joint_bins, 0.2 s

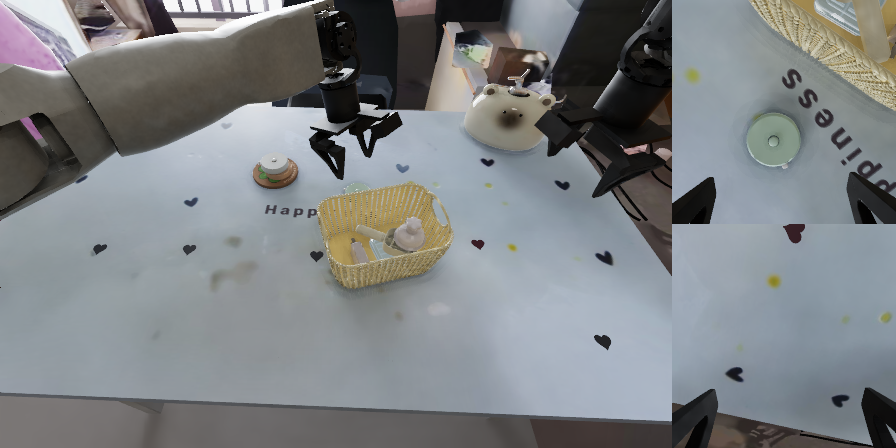R joints -88 -66 80 109 2 -26 99, 527 -294 162, 0 0 -100, 96 28 0, 89. L joints 90 31 -92 -80 16 4 86, 631 28 86, -19 -21 -96, -72 69 0, 79. Torso joints -555. Base. Head 0 51. Camera 159 62 492, 63 0 -78, 0 -100 0

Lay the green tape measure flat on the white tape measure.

128 128 128 128 128 128 128 252 128 127 128 128 129 129 128 228 128 128 128 128 128 128
